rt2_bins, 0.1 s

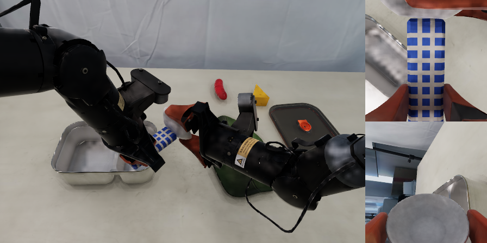R 319 -7 150, 63 75 -20, 6 -30 -95, 78. L 263 62 139, 21 -23 -95, -72 -70 1, 33. Camera -7 -6 485, 71 -1 -70, 1 -100 2

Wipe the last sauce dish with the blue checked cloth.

0 128 128 128 128 128 128 87 128 129 131 128 128 128 204
